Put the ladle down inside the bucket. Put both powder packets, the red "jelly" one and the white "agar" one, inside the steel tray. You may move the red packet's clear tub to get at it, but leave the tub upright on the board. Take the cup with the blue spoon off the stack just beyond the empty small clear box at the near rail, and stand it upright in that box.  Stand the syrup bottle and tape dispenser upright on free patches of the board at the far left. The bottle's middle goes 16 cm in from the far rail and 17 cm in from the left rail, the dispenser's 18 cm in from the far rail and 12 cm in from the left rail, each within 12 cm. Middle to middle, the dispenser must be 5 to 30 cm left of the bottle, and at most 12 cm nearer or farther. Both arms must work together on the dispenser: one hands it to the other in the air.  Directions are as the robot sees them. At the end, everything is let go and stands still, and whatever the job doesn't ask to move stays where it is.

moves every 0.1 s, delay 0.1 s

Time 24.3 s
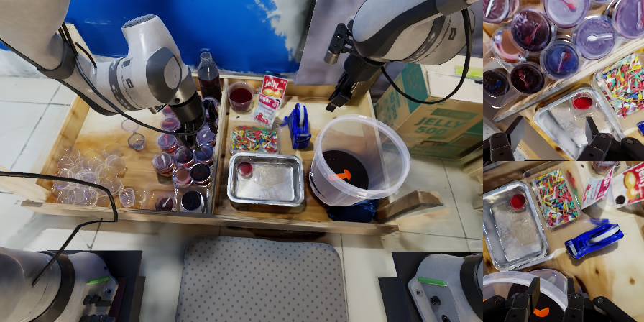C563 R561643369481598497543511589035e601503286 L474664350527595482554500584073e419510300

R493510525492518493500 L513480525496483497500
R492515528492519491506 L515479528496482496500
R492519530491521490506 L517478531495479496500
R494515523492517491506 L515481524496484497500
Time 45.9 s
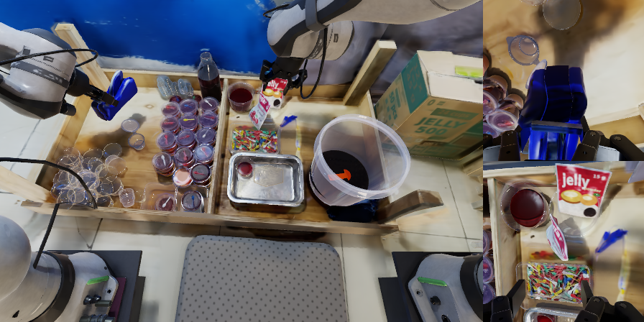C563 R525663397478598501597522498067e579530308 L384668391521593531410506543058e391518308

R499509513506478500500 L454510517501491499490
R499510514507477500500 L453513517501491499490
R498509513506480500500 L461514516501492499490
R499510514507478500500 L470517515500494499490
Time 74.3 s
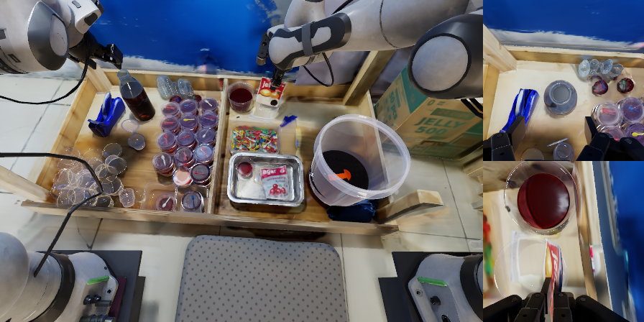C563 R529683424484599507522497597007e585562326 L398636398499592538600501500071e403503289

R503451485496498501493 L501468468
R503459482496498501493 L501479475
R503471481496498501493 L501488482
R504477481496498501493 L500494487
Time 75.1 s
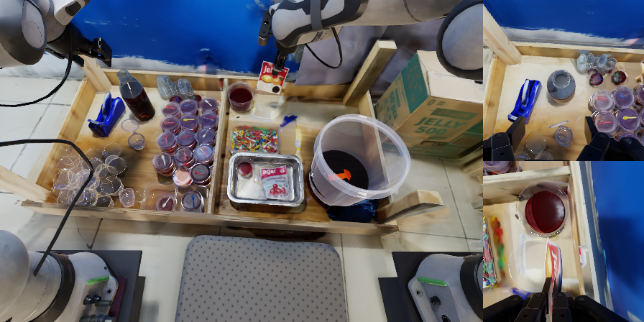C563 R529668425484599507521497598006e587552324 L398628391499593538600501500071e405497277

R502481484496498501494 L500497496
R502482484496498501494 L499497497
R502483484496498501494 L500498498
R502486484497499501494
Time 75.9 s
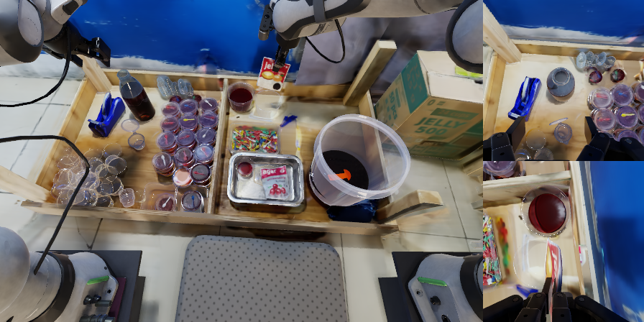C563 R529664424484599506521498598006e587548323 L398627389500593537600500500071e405497275

R501492486497498501494
R501493487497498501494
R502496488497498501494
R503500491
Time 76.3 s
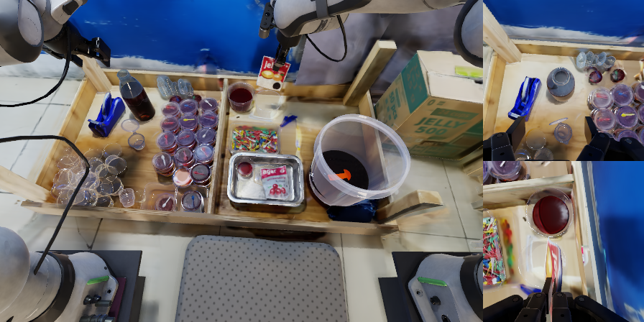C563 R528661422483598504521499598006e588546323 L398627389500593537600500500071e405497275

R503503494
R502504498
R500503500
R499501502
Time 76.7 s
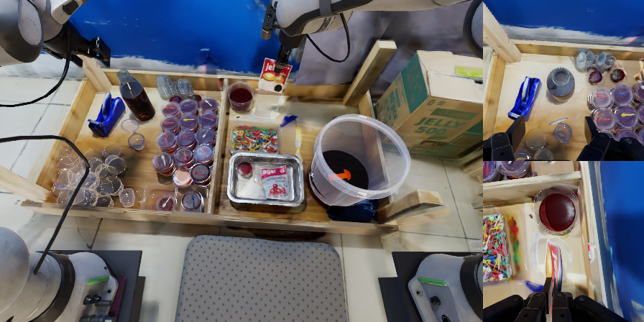C563 R530662420483599502520501598006e588545322 L398627389500593537600500500071e405497275

R498500503
R498500503
R498500503
R499500503
R499500503
R499500503
R499500503
R499500503
R499501502
R499502502
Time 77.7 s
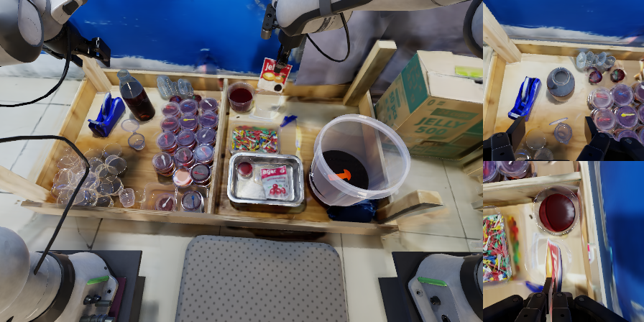C563 R529661420483598503520501598006e588545322 L398627389500593537600500500071e405497275

R499502501
R500503501
R500503485496499500494
R500503470492498500494
R500502459489498501494
R502500450487497501494
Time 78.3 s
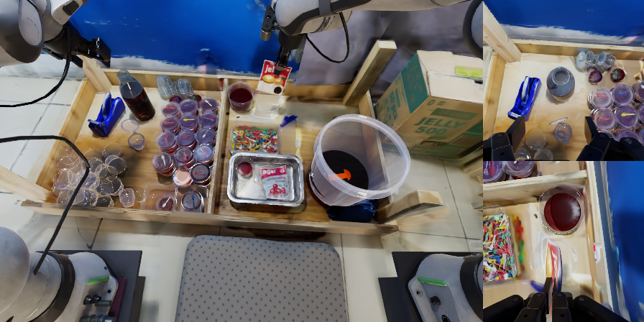C563 R528663416483598497519506598005e589544322 L398627389500593537600500500071e405497275

R505498445486496501494
R508494444486496501494
R508493442486496501494
R509492441486496501494
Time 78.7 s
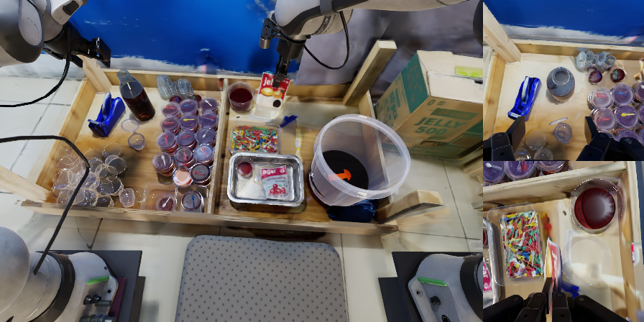C563 R528664402481597482515521597005e590542322 L398627389500593537600500500071e405497275

R509493441486496501494
R510496441486496500494
R510498440486496500494
R510500442486496500494
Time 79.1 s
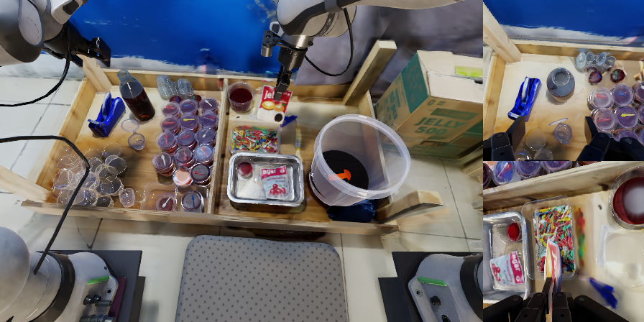C563 R528665388481593467512535593005e592540321 L398627390500593537600500500071e405497275

R511503443486497501495
R511505443487497501494
R512506446487497501495
R512509446487497500495
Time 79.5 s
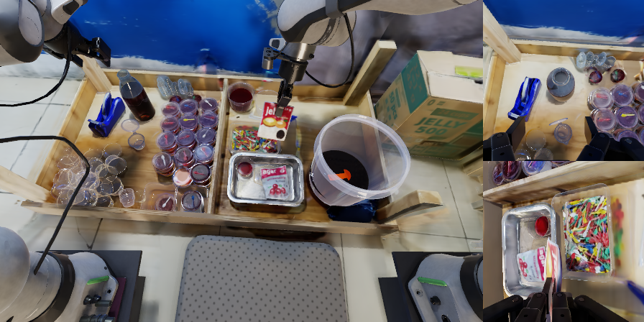C563 R529668373481587454508548587005e593539321 L398627390500593537600500500071e405497275

R512511447487497500495
R511514449488497501495
R510518450488497501495
R510521450487497501495
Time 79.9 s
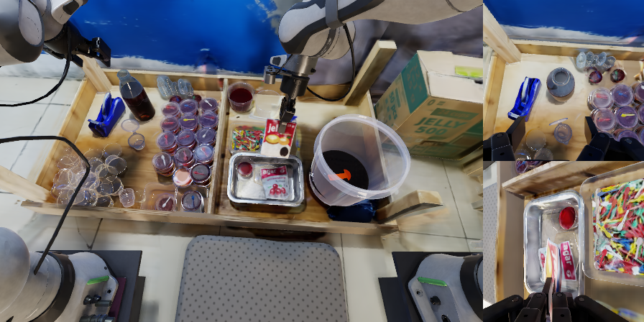C563 R531671359482580443505559581005e593540322 L398627390500593537600500500071e405497275

R510521453487497501495
R509522454487497501495
R508522455488497501495
R507520464489498501495
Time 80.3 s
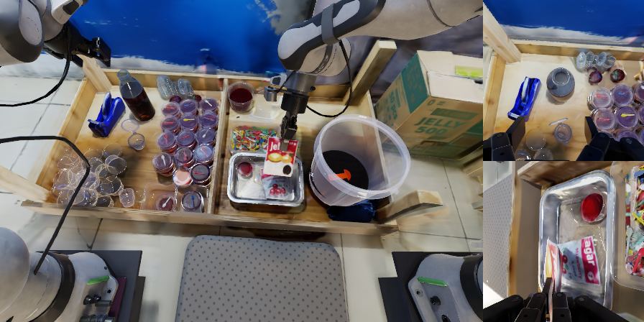C563 R532678346484572432502569572005e593545324 L398627390500593537600500500071e405497275

R506517471491498501495
R506520480494499500495
R505524485497500500495
R503527491
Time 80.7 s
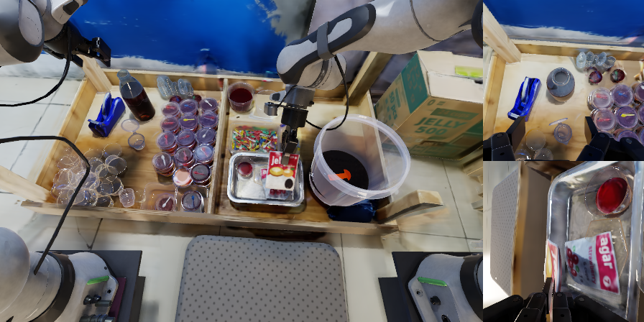C563 R534684339484566427500574567005e593550326 L398627390500593537600500500071e405497275

R502529496
R501526500
R501523502
R502517503
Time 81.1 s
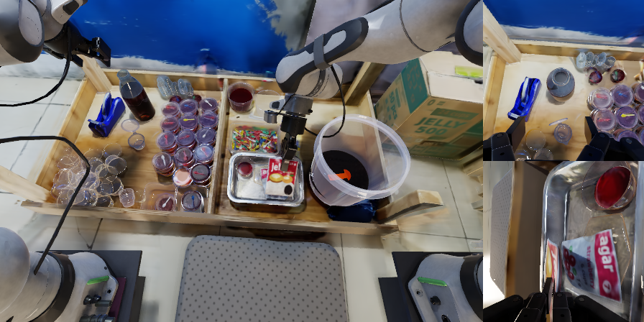C563 R533690337484564425500576565005e593554327 L398627390500593537600500500071e405497275

R503512503
R503508503
R503507503
R504506503502499499531
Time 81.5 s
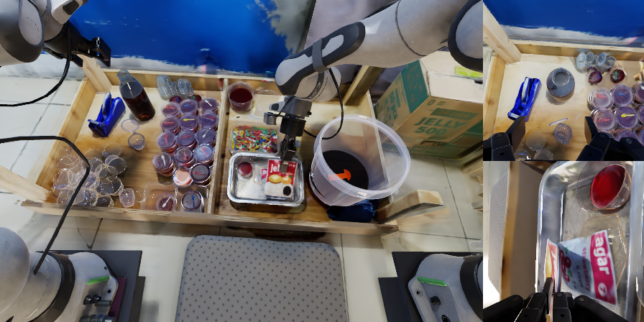C563 R533691337483564425500576565005e593556328 L398627390500593537600500500071e405497275

R504506502502499499531
R504506501502499499528
R504505501502499499519
R504504500502499499509
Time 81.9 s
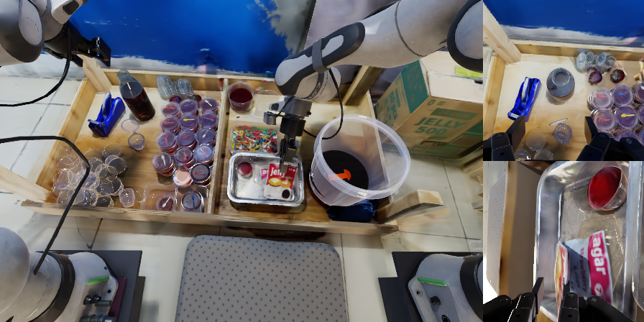C563 R533692338483565426500575566035e593556328 L398627390500593537600500500071e405497275

R504502499
R504501499
R503500498
R502499498
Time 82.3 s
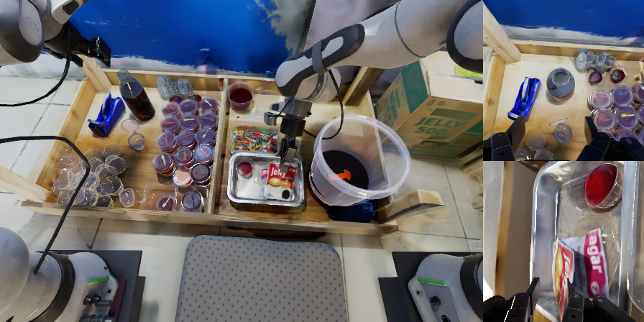C563 R534693338484566427500574567035e593557328 L398627390500593537600500500071e405497275

R501499498
R501498498
R501498499
R502489507
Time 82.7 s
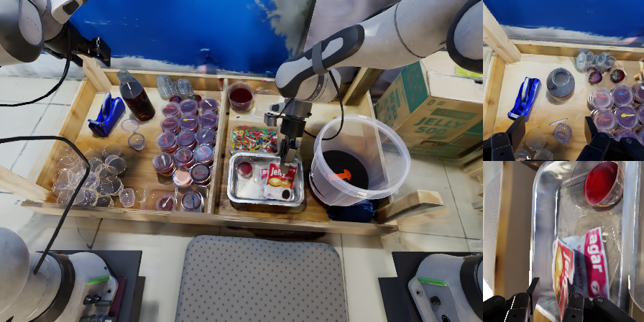C563 R534694338484566427500574567035e593556328 L398627390500593537600500500071e405497275

R504479515
R505468521
R505460524
R503446520
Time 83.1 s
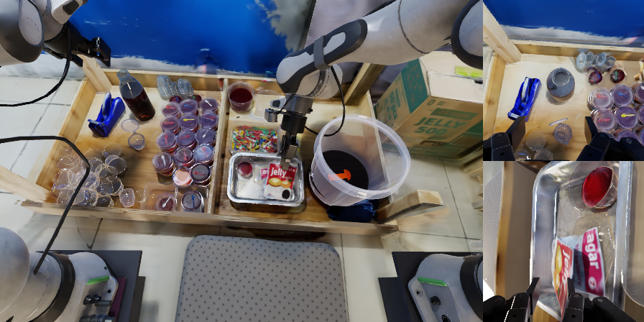C563 R535689342484568428500573569035e593553327 L398627390500593537600500500071e405497275

R500435516497500499500
R498432511497500499500
R496431507497501499500
R495439503496502499500
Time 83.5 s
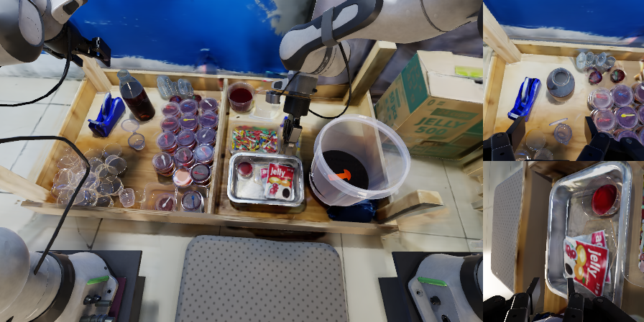C563 R535673348485568429497572569035e594545324 L398627390500593537600500500071e405497275

R495446499496503499500
R496458496495504499500
R497467494495504499500
R497477493495504500500
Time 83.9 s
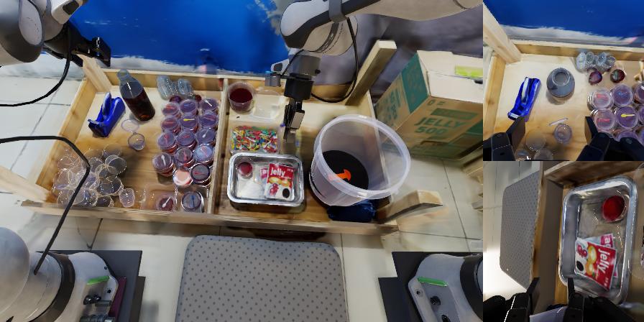C563 R534661349487569429497572570035e595539322 L398627390500593537600500500071e405497275

R497483493495504500500
R497487493495504500500
R496488494495505500500
R496488494495505500500
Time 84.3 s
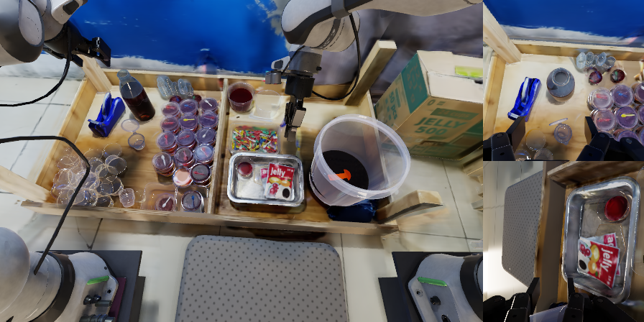C563 R534660349487569429497572570035e595537321 L398627390500593537600500500071e405497275

R496488495495505500500
R497489496496503500500
R498492498498502500500
R499496499e506500502
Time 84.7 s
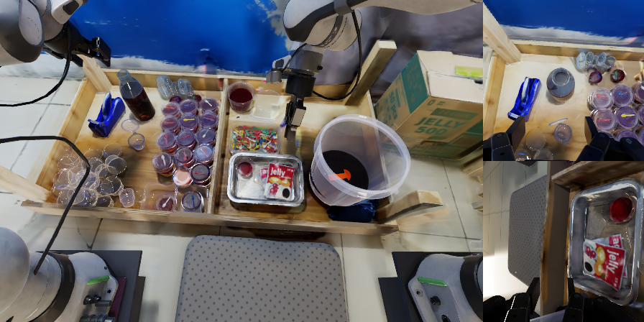C563 R533657348485566427500574567035e597537321 L398627390500593537600500500071e405497275

Re504501502
hold
R502503501
R502504501
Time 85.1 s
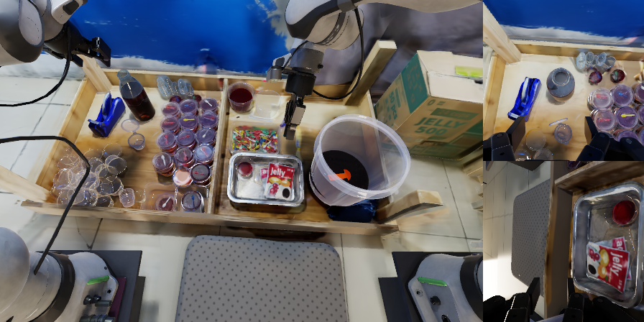C563 R533656347483565426500575566035e598537321 L398627390500593537600500500071e405497275

R502503501
R502503502
R501503502
R500502502
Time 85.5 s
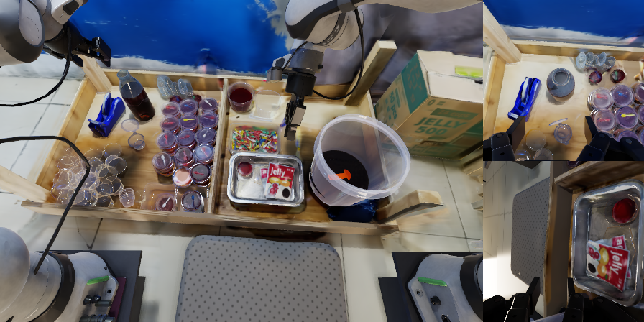C563 R533656347485566426500575567035e598537321 L398627390500593537600500500071e405497275

R499502502
R499502502
R499502502
R499502502
R499502502
R499502502
R499501501
hold
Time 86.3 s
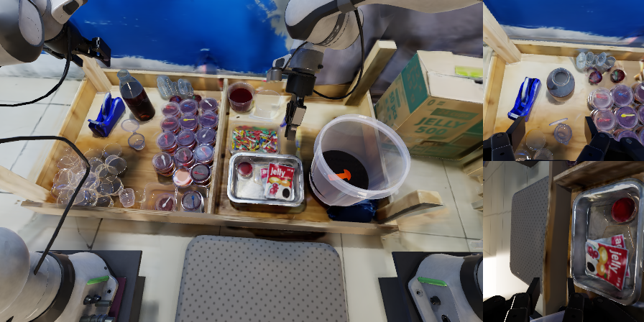C563 R533656348485566427500574567035e598537321 L398627390500593537600500500071e405497275

hold
hold
hold
hold
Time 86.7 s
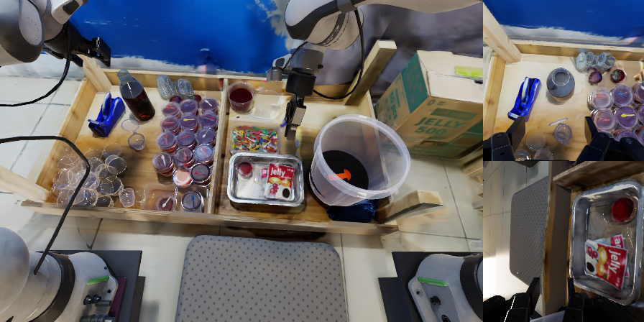C563 R533657348485566427500574567035e598537321 L398627390500593537600500500071e405497275

hold
hold
hold
hold
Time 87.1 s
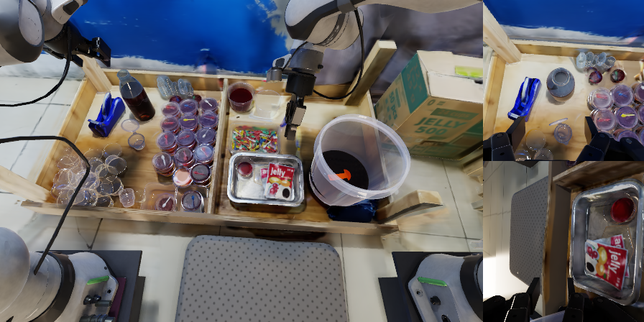C563 R533657348485566427500574567035e598537321 L398627390500593537600500500071e405497275

hold
hold
hold
hold
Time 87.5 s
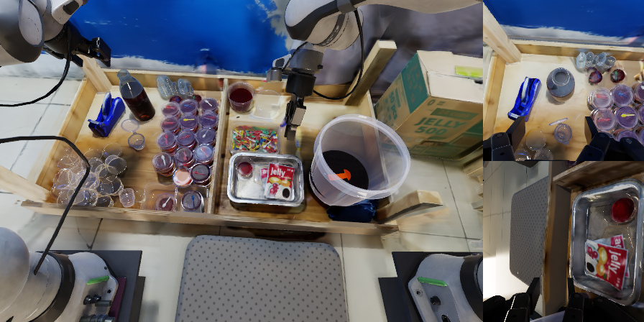C563 R533657348485566427500574567035e598537321 L398627390500593537600500500071e405497275

done
